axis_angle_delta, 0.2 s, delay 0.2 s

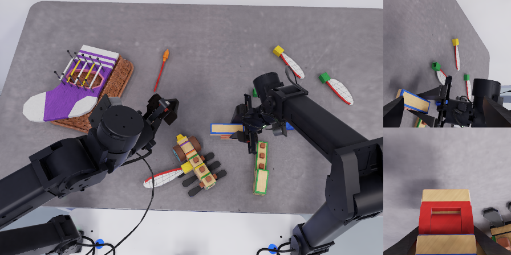R 306 -124 55, -1 50 -86, -100 -2 0, 31. L 259 46 275, 73 -47 -50, 19 -56 81, 65. Camera -12 -14 824, 39 1 -92, 3 -100 0

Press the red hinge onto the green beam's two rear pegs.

right position: -1.2 -1.2 0.6; rotation: 0.16 -0.26 0.95 18.2; gripper: 1.5
left position: 0.0 0.0 0.0; rotation: 0.45 -0.09 0.89 0.1; gripper: 6.5
